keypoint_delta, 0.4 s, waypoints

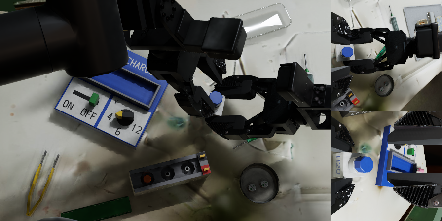R 158 831 279, -80 58 18, 22 -1 98, 42. L 141 734 273, 56 82 -14, -30 4 -95, 39. Camera 857, 8 95 31, 100 -8 0

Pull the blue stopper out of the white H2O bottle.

R500500500502500511498500489 L508515507514491495506496506
